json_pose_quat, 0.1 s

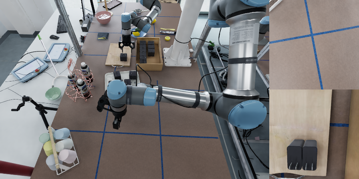R 485 80 126, 0 20 -98, -100 2 0, 80. L 468 798 255, 4 -3 -100, -20 -98 2, 88. Camera 373 1117 1008, 2 -57 -82, -100 -4 0
{"right": {"position": [0.485, 0.080, 0.126], "rotation": [0.070, -0.697, 0.710, 0.071], "gripper": 0.080}, "left": {"position": [0.468, 0.798, 0.255], "rotation": [0.014, 0.994, -0.102, 0.022], "gripper": 0.088}}

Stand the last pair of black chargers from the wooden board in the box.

{"right": {"position": [0.525, 0.063, 0.123], "rotation": [0.089, -0.693, 0.710, 0.084], "gripper": 0.081}}
